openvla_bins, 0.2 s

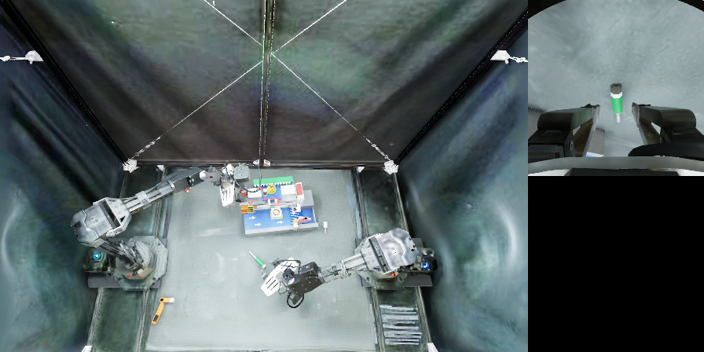R 13 347 1132, -37 5 93, -73 60 -32, 35. L -67 69 1095, 64 35 68, -9 -85 51, 35. Camera 1219, 3 -43 -90

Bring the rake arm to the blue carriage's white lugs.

128 128 128 128 128 128 148 128 152 125 119 121 136 131
